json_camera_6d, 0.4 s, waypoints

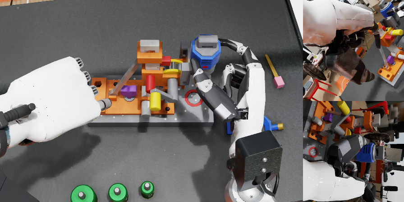R 82 -72 643, -69 -71 14, 72 -65 26, 42, tips 11 76 185, 0 133 184, -11 82 116, -28 85 117, -46 87 119. L -106 25 590, -6 15 99, -89 44 -12, 60, tips 6 -63 187, -4 -142 182, -16 -83 118, -33 -83 117, -51 -87 118. Camera 769, 0 -39 -92
{"right": {"position": [0.082, -0.072, 0.643], "rotation": [0.097, -0.279, -0.955, 0.718, -0.645, 0.261], "gripper": 0.042, "thumb": [0.011, 0.076, 0.185], "index": [0.000, 0.133, 0.184], "middle": [-0.011, 0.082, 0.116], "ring": [-0.028, 0.085, 0.117], "little": [-0.046, 0.087, 0.119]}, "left": {"position": [-0.106, 0.025, 0.590], "rotation": [0.450, 0.886, -0.112, -0.891, 0.438, -0.118], "gripper": 0.060, "thumb": [0.006, -0.063, 0.187], "index": [-0.004, -0.142, 0.182], "middle": [-0.016, -0.083, 0.118], "ring": [-0.033, -0.083, 0.117], "little": [-0.051, -0.087, 0.118]}}

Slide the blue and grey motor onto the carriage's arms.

{"right": {"position": [0.082, -0.067, 0.656], "rotation": [0.096, -0.271, -0.958, 0.719, -0.647, 0.255], "gripper": 0.000, "thumb": [0.011, 0.075, 0.185], "index": [0.000, 0.133, 0.184], "middle": [-0.011, 0.082, 0.116], "ring": [-0.028, 0.085, 0.117], "little": [-0.046, 0.087, 0.119]}, "left": {"position": [-0.106, 0.024, 0.590], "rotation": [0.451, 0.886, -0.110, -0.891, 0.439, -0.117], "gripper": 0.066, "thumb": [0.006, -0.065, 0.187], "index": [-0.004, -0.141, 0.182], "middle": [-0.016, -0.083, 0.118], "ring": [-0.033, -0.083, 0.117], "little": [-0.051, -0.087, 0.118]}}
